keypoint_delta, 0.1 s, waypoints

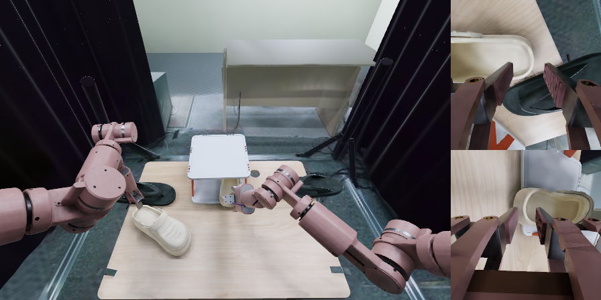R 28 688 475, -19 81 55, -3 -57 82, 24. L -343 693 463, 0 100 0, -85 0 53, 41. Base. Camera 789, 0 68 74, 100 0 0

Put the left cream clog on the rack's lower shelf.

R500499501500510486499492512 L501503500496500503503500498 B500500500
